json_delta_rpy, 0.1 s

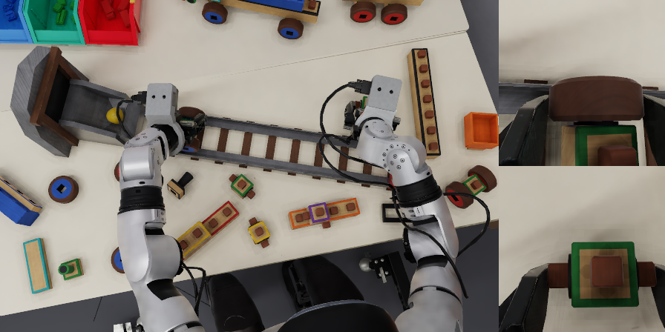R 395 -215 39, 62 -27 -73, -39 -92 1, 57. L 437 125 39, 56 -42 -71, -31 -91 29, 52. Camera 138 62 822, 23 -4 -97, -17 -98 0

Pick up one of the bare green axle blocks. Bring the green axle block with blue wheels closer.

{"right": {"grip": 0.20}, "left": {"grip": 0.19}}
